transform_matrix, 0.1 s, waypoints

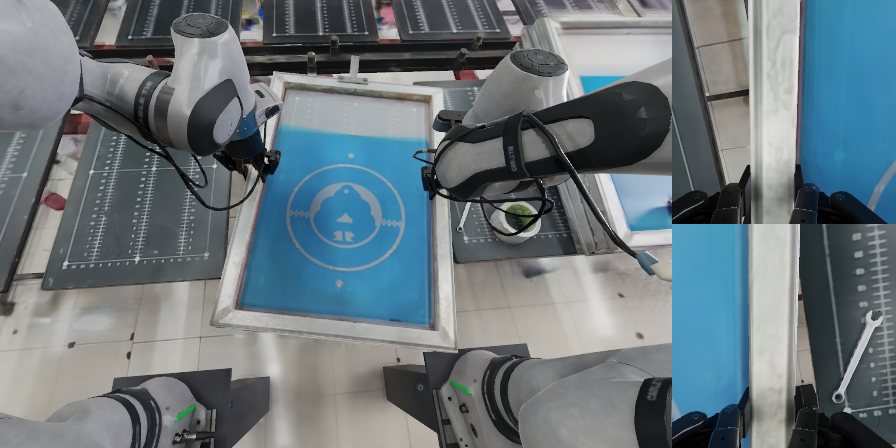R 404 -288 95, 1 0 -100, -16 -99 0, 36. L 477 136 93, 0 0 -100, -16 -99 0, 36. Camera 82 3 703, 40 -7 -92, -8 -100 4
right matrix: 0.987 -0.162 0.012 0.404 -0.162 -0.987 -0.004 -0.288 0.013 0.002 -1.000 0.095; gripper: 0.036
left matrix: 0.986 -0.165 -0.004 0.477 -0.165 -0.986 0.002 0.136 -0.005 -0.001 -1.000 0.093; gripper: 0.036

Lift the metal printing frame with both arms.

right matrix: 0.999 -0.036 0.003 0.456 -0.036 -0.999 -0.002 -0.276 0.003 0.002 -1.000 0.084; gripper: 0.000
left matrix: 0.999 -0.038 -0.004 0.472 -0.038 -0.999 0.002 0.151 -0.005 -0.002 -1.000 0.084; gripper: 0.000
